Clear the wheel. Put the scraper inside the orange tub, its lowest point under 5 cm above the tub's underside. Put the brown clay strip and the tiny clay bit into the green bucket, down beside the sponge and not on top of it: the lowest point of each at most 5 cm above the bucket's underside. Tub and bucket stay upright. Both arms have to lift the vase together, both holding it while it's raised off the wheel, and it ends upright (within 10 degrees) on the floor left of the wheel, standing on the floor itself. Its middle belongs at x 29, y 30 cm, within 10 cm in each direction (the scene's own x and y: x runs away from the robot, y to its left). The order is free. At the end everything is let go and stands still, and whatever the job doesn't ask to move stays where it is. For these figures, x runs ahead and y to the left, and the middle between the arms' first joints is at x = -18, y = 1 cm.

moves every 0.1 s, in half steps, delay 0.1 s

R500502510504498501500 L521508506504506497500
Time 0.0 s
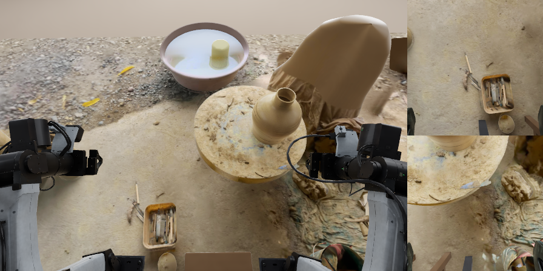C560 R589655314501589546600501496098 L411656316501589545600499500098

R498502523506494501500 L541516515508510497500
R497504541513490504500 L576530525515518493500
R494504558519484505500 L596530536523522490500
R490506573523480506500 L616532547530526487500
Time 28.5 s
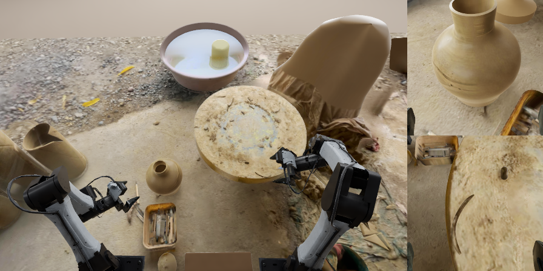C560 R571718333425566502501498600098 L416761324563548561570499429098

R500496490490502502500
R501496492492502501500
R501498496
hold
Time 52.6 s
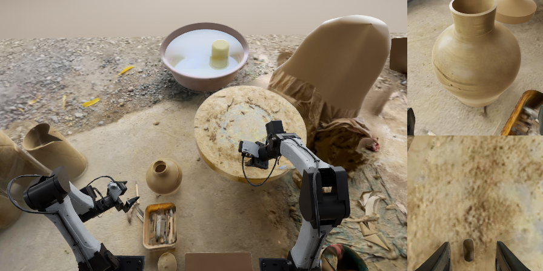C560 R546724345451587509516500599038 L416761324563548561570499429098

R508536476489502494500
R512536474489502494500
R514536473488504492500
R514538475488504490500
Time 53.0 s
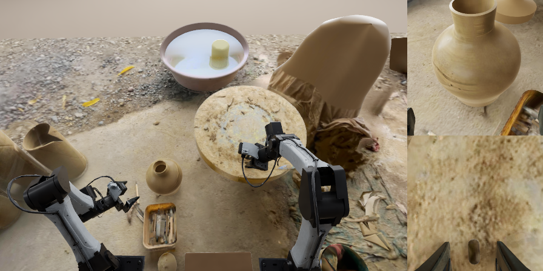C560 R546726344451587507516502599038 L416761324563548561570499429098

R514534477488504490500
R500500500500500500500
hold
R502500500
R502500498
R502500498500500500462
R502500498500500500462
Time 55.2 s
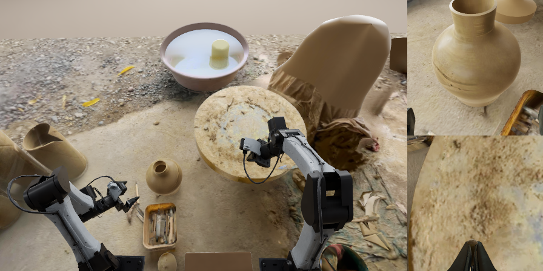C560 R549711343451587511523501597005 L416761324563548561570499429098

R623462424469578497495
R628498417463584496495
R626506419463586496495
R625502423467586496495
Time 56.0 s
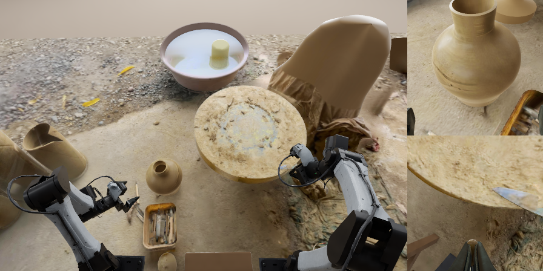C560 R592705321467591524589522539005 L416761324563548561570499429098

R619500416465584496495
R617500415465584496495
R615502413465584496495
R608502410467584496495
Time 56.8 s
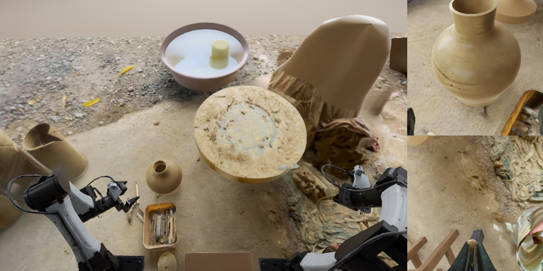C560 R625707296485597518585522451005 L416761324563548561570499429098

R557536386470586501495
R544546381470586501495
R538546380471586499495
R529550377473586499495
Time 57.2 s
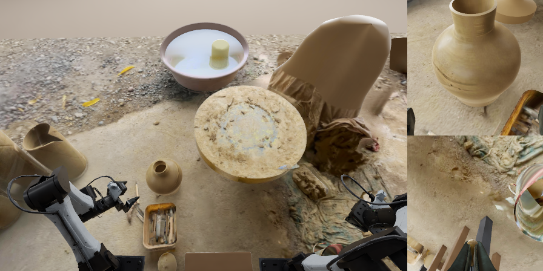C560 R631715278486598511554517418005 L416761324563548561570499429098

R527552375473586497495
R525554374473586497495
R522558372473586497495
R520560385475574496495
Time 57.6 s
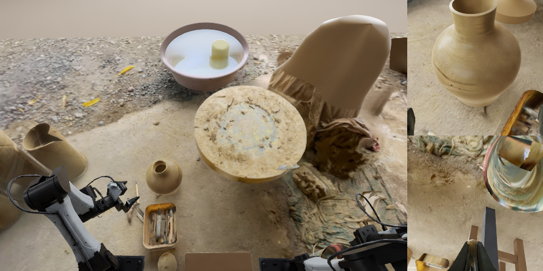C560 R633724259488599507512508401005 L416761324563548561570499429098

R516566396477560496495
R513564423481540497495
R510558439486526498495
R511544457487514498495
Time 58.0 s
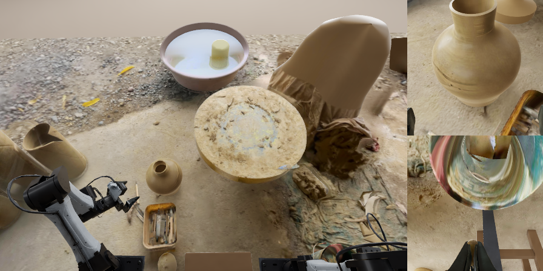C560 R634733249489599504491504400005 L416761324563548561570499429098

R510536466489508498495
R506524475489504498495
R500516480490502500495
R497510482490502502495
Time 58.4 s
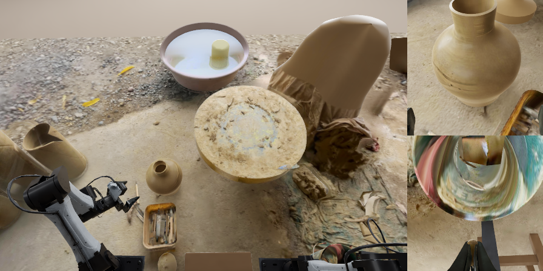C560 R636735247492600504489503401005 L416761324563548561570499429098

R495508483490502504495
R493508483490502504495
R493508483490500504495
R491508483490500504495
R491508483490502504495
R491508483491502506495
R491506483490502504495
R491506483490500504495
R491506483490500504495
R491506483492502503495
R491506483492502503495
R491506483492502503495
R493506485492500503495
R493506485492500503495
R494506487492500503495
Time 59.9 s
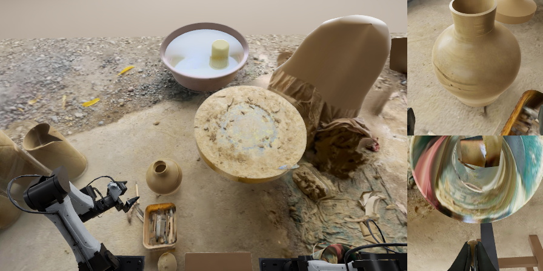C560 R636736247492600503489502401005 L416761324563548561570499429098

R494506487492500503495
R494504489492500503495
R494504489494500503495
R494504489494500503495
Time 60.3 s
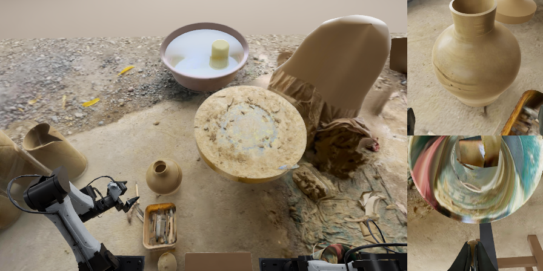C560 R636736246492600502488501401005 L416761324563548561570499429098

R494504489494500503495
R494504489494500503495
R494504489494500503495
R494504491494500503495
R495504495
R495504497
R496504499
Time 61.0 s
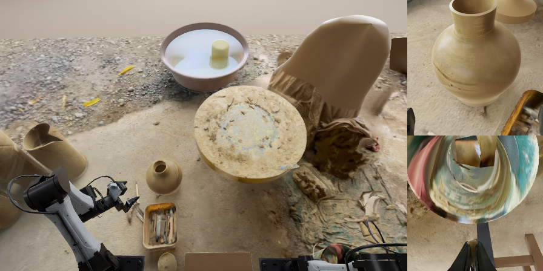C560 R635736245491600500488499401005 L416761324563548561570499429098

R496502499
R496502501
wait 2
R498522500
R498544500
R498578500500498500495
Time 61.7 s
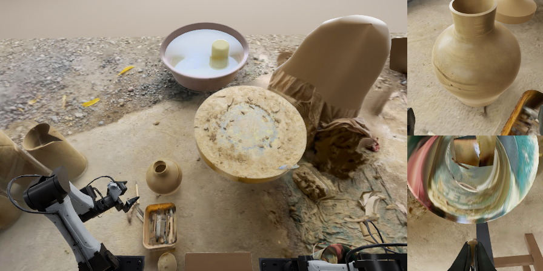C560 R634740245489599500488499401005 L416761324563548561570499429098

R504598501
R514610502501496494495
R525612502502496487495
R533612500502496486495
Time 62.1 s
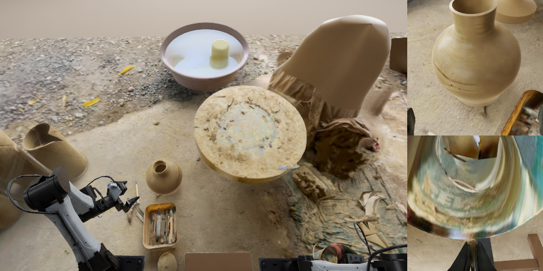C560 R630758245484599500490498401005 L416761324563548561570499429098

R533612500501496484495
R535614500501498484495
R533612500501498484495
R536602500501500484495
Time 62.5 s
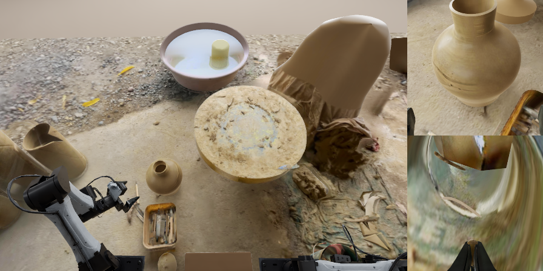C560 R629775245484599500491498400005 L416761324563548561570499429098

R540592499501500484495
R540578499501500484495
R535570500502500486495
R524560500502500489495
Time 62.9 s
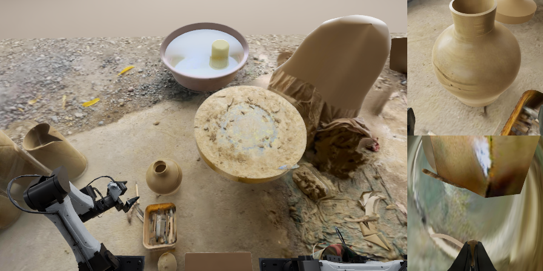C560 R632790245489599500491499400005 L416761324563548561570499429098

R514552502501500494495
R510540500
R506534501
R504524501
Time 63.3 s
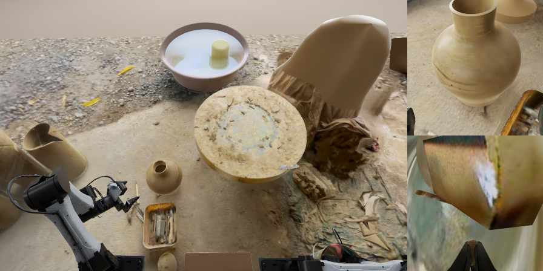C560 R633796245491600500491499400005 L416761324563548561570499429098

R502520502
R500512502
R498508500
R498506500
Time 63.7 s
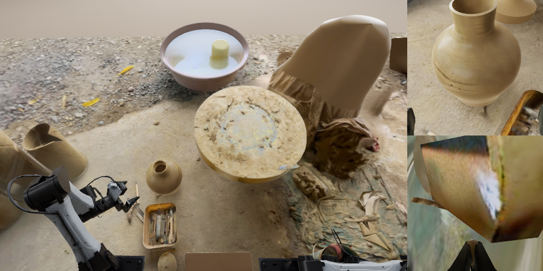C560 R634798245491600500491499400005 L416761324563548561570499429098

R498506500
R498506500
R498506500
R498506500
R498504500
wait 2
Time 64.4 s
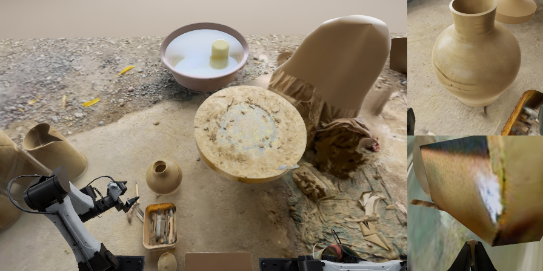C560 R634798245491600500491499400005 L416761324563548561570499429098

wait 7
R498500500500500500514
R496500501500500500514
R498500500500500500512
hold
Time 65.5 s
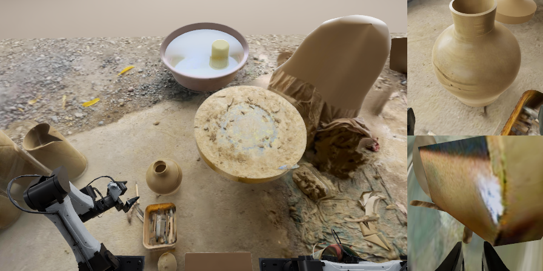C560 R634798245491600500491499400018 L416761324563548561570499429098

hold
hold
hold
hold
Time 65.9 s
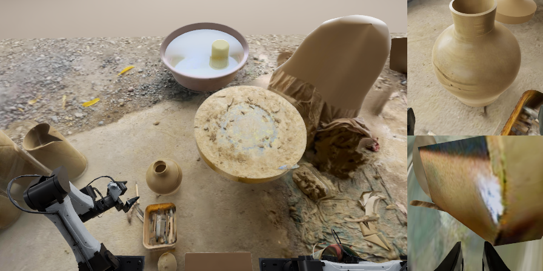C560 R634798245491600500491499400018 L416761324563548561570499429098

R500486500
R502474500
R508448501
R512422500
R516394501
R523378502
R521356502
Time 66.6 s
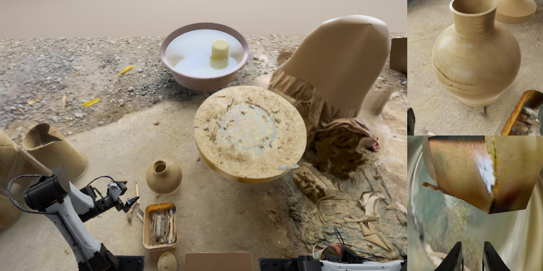C560 R633785245490600500491500400018 L416761324563548561570499429098

R517340503
R505330503
R493328505
R478334524497498507500
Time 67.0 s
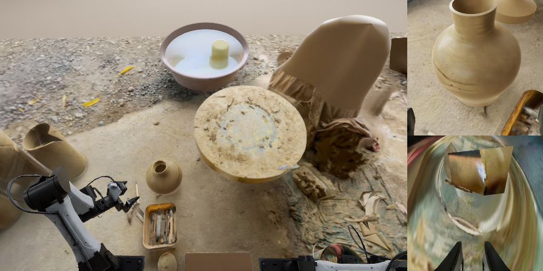C560 R638757245496600501491500400018 L416761324563548561570499429098

R471338542495494505500
R473354576489490498500
R479366601484488491500
R476384616483490485500
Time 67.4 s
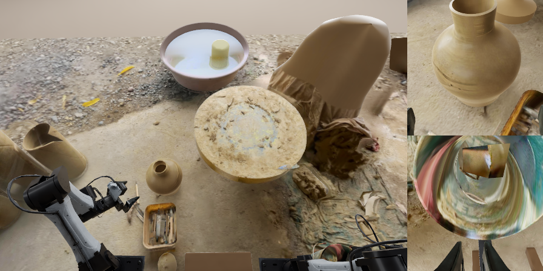C560 R635736258499600496501496400018 L416761324563548561570499429098

R476392620482494479500
R474398618483498473500
R474400620486500468500
R468404621490502463500
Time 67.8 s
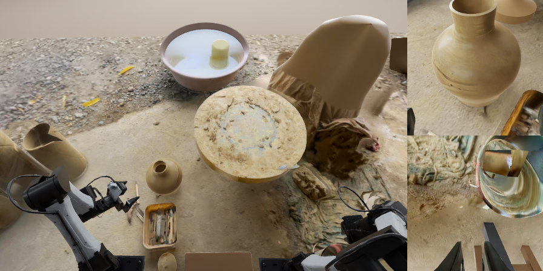C560 R629723280510599489513488402018 L416761324563548561570499429098

R462406620493502461500
R452414620499502460500
R446424619503502459500
R435440615507502458500
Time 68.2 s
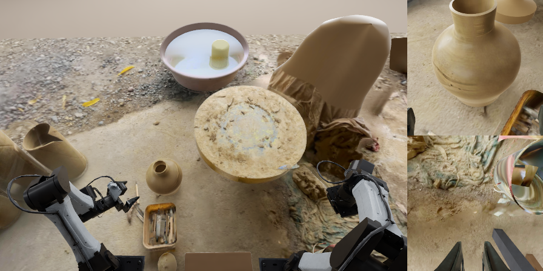C560 R621713299525596490519485403018 L416761324563548561570499429098

R429448614511502457500
R420456613519502456500
R416458614525502457500
R410472613529502458500
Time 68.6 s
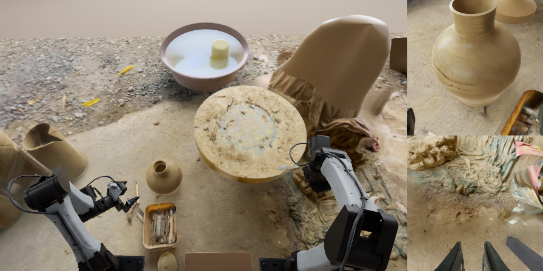C560 R602710320543590498524486404018 L416761324563548561570499429098

R408482612532500460500
R422500597530502464500
R438512584529504470500
R461514568527508479500
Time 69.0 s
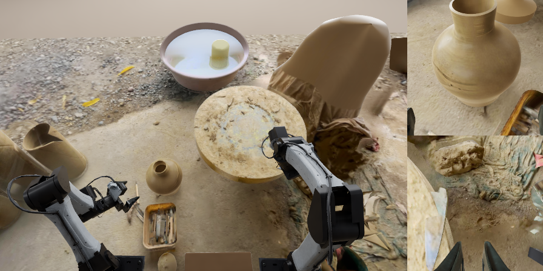C560 R587715333555584505527488405018 L416761324563548561570499429098

R475512557524508484500
R486502545522506488500
R488496539519504491500
R491486532517502493500
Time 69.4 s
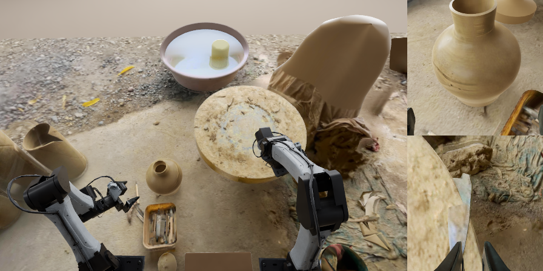C560 R586720336557582506524490403018 L416761324563548561570499429098

R493480528515500493500
R496476525515500493500
R496476523513500494500
R496476521513500494500
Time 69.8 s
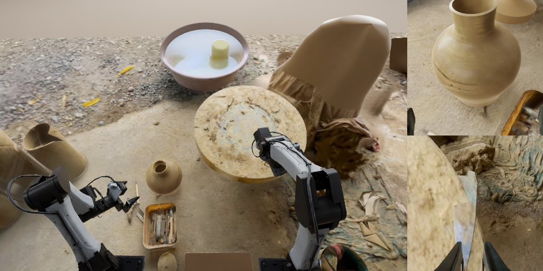C560 R585720337557582507524492403018 L416761324563548561570499429098

R498476521513500494500
R498476521513500494500
R496476521513500492500
R497476519511500492500
R497476519511500492500
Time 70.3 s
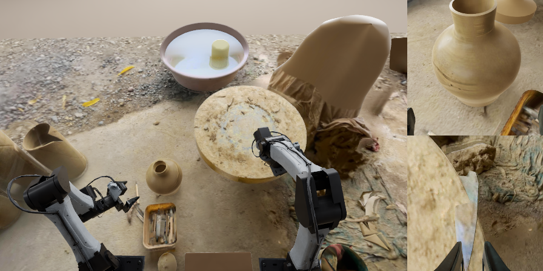C560 R585720337558581507523492403018 L416761324563548561570499429098

R497476519511500494500
R497476517511500494500
R497476517511500494500
R497476517511500494500
R497476517511498494500
R497476517511498494500
R497478517509500494500
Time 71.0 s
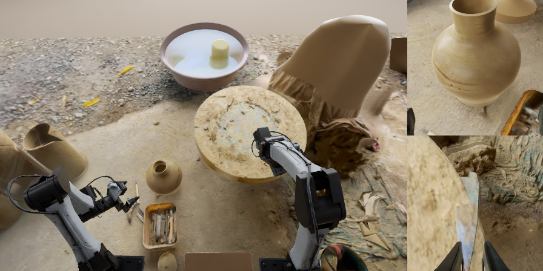C560 R585720338558581508523493403019 L416761324563548561570499429098

R497478517509500494500
R497478515509500494500
R498482511507500495500
R497484509505498495500
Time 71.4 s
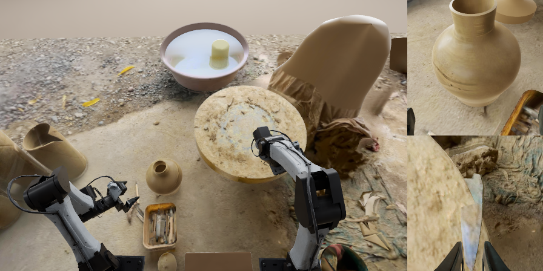C560 R585719339559581509523494403018 L416761324563548561570499429098

R499484508505498495500
R499484508505498495500
R499484508505498495500
R499484508505498495500
R502488510505498495527
R506494511506500497527
R510500510506500499515
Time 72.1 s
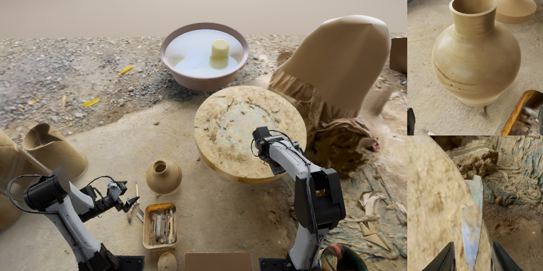C560 R585719339560580510523494403045 L416761324563548561570499429098

R512504512
R514508510
R517512505
R518518501
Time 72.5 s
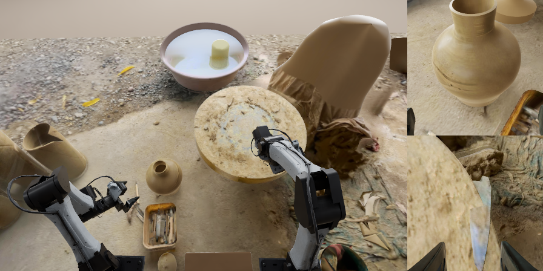C560 R585719341559580513524498403045 L416761324563548561570499429098

R518524497
R514526498
R512528498
R512522498
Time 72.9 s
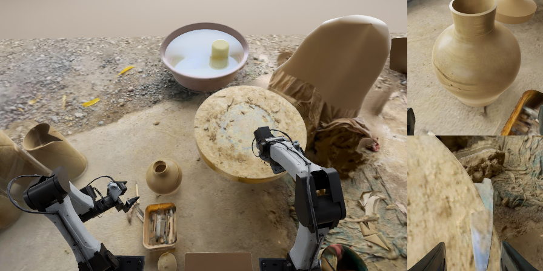C560 R586722341559580513524498403045 L416761324563548561570499429098

R509522494496500499500
R509522492
R506526489494500501500
R506526487492500501500
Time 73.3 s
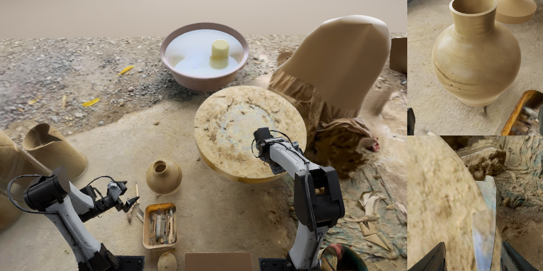C560 R586724341559580512524497403045 L416761324563548561570499429098

R504526487492500503500
R502526486491500506500
R499528484491502508500
R497530484489502508500
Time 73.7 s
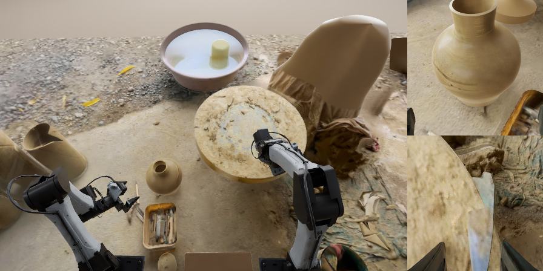C560 R586725340559580511525495403045 L416761324563548561570499429098

R497532480490502510500
R500500500500500500500
hold
R500500500
hold
R494516489495500507460
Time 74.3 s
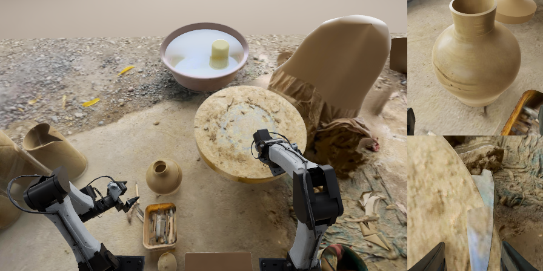C560 R586725340559580511525495403036 L416761324563548561570499429098

R491532481492500512460
R485542474490500514474
R485542474490500514489
R485540474491500516489
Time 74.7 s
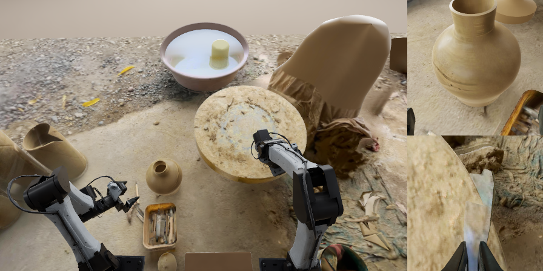C560 R586726340560579512525495403012 L416761324563548561570499429098

R483540474489502516489
R484538476489502516490
R484536478491502516490
R489524486494500513490
R493512493497500509490
R495504497501500506490
R498498500503502506490
R498498500503502506490
R498498500503500506490
R498498500503500506490
R498498500503500506490
R498498498503502506490
hold
R497498496
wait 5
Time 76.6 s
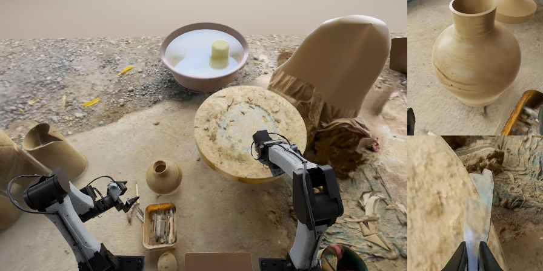C560 R586726340560579513525496403012 L416761324563548561570499429098

hold
hold
hold
hold
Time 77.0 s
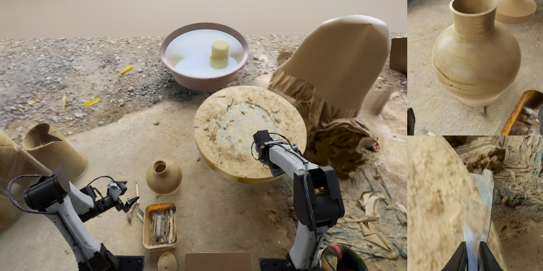C560 R586725340558580513525497403012 L416761324563548561570499429098

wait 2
R499484504
R497468507
R488434512498498500490
R481402520500496500490
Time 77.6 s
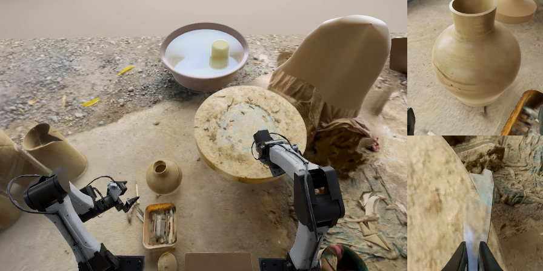C560 R585724340557581511524497403012 L416761324563548561570499429098

R438390507502480502490
R402396485499466504490
R361434457493450507490
R343466448492442510490
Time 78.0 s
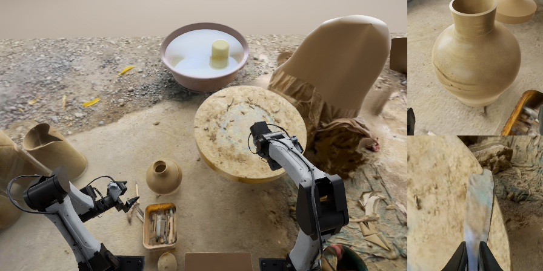C560 R569708340550583524540503408012 L416761324563548561570499429098

R344492444492440510490
R348508441492440510490
R345514448496440511490
R341514453498442513490
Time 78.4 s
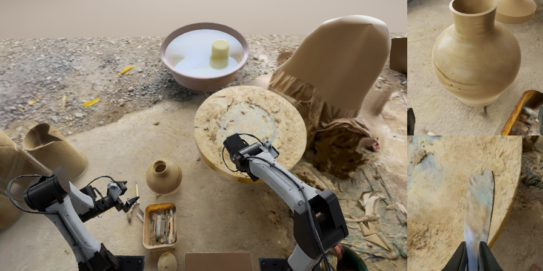C560 R544709329536587533566501425012 L416761324563548561570499429098

R338520457500442514490
R339528459501442516490
R341542459501444516490
R341554459498444514490
